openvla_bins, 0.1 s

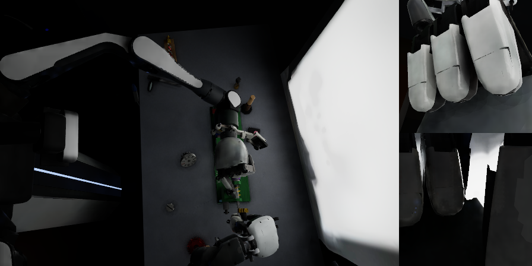R 136 259 708, -11 -40 91, -99 -3 -13, 17, tips 34 94 68, 35 49 73, 22 72 5, 35 72 -11, 50 70 -24. L 116 142 711, -18 75 63, -14 62 -77, 90, tips 28 -131 75, 34 -14 79, 19 -71 12, 34 -70 -2, 41 -78 -26. Camera 866, 0 -29 -96

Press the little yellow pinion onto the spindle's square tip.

129 128 128 128 128 129 0 128 128 128 128 128 128 128 128 128 128 128 128 128 128 128 128 128 128 128 128 128 254 128 128 128 128 128 128 128 128 128 128 128 128 128 128 128
